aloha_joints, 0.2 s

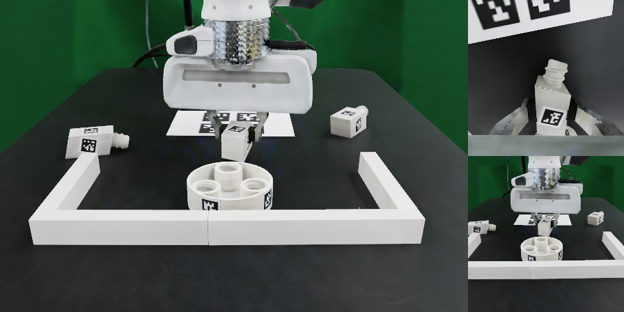R joints 5 24 -2 -144 9 168 49, 451 10 41, 0 0 -100, 19 98 0, 33. Camera 1049 17 263, -92 -2 -40, -2 100 0
[0.083, 0.427, -0.040, -2.512, 0.149, 2.939, 0.860, 0.41]

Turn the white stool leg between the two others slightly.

[0.082, 0.462, -0.033, -2.501, 0.151, 2.970, 0.858, 0.00]
